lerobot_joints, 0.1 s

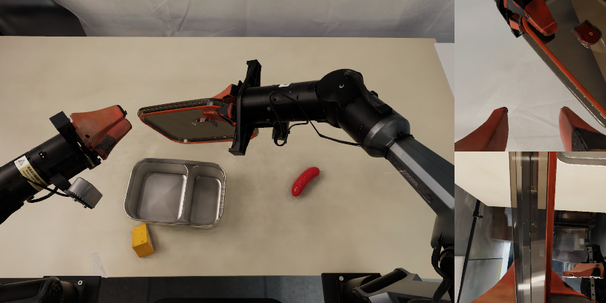R joints 23 87 -61 72 48 78, 296 -11 275, 25 84 -48, -97 21 -14, 10. L joints 9 60 -24 74 -61 42, 253 135 307, 64 -77 -4, 9 12 -99, 40. Camera -16 -34 738, 45 0 -90, -1 -100 0
{"right_j1.pos": 23.0, "right_j2.pos": 87.0, "right_j3.pos": -61.0, "right_j4.pos": 71.6, "right_j5.pos": 48.1, "right_j6.pos": 77.6, "right_grip.pos": 10, "left_j1.pos": 9.3, "left_j2.pos": 59.6, "left_j3.pos": -23.5, "left_j4.pos": 73.5, "left_j5.pos": -61.5, "left_j6.pos": 41.8, "left_grip.pos": 39}

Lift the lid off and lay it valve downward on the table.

{"right_j1.pos": 22.3, "right_j2.pos": 85.5, "right_j3.pos": -62.2, "right_j4.pos": 70.8, "right_j5.pos": 49.1, "right_j6.pos": 85.1, "right_grip.pos": 0, "left_j1.pos": 6.5, "left_j2.pos": 64.1, "left_j3.pos": -25.6, "left_j4.pos": 69.9, "left_j5.pos": -60.0, "left_j6.pos": 26.6, "left_grip.pos": 39}
